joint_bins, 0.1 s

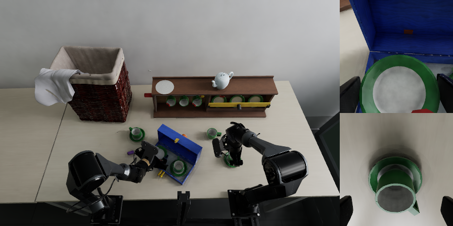R joints 16 87 -38 -13 50 -64, 205 -283 77, 0 -18 -98, 100 -5 1, 97. L joints -59 96 -19 -38 -34 14, 227 73 72, 65 -40 -64, -52 -86 1, 83. Camera -158 4 998, 55 0 -83, -3 -100 -3

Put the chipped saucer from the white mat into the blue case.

128 128 128 128 128 128 250 126 133 127 127 125 127 186
